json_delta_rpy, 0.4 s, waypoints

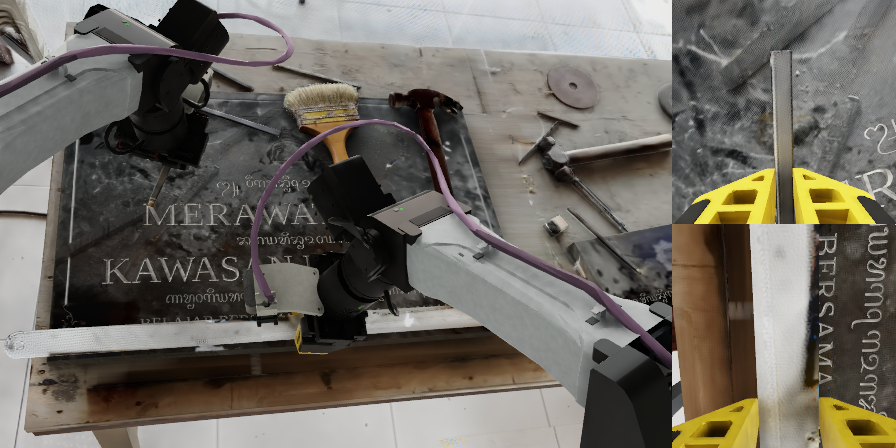R 263 -102 56, -4 29 -96, 99 14 1, 30. L 469 75 73, 29 -6 -96, -20 -98 0, 9. Camera 2 7 719, 51 -19 -84, -1 -98 22

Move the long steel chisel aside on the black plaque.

{"right": {"position": {"x": 1.6, "y": -0.5, "z": -21.5}, "rotation": {"roll": -0.4, "pitch": 0.5, "yaw": -0.1}, "grip": 0.00}, "left": {"position": {"x": 0.4, "y": 0.0, "z": -28.7}, "rotation": {"roll": 0.0, "pitch": 0.1, "yaw": 0.0}, "grip": 0.00}}
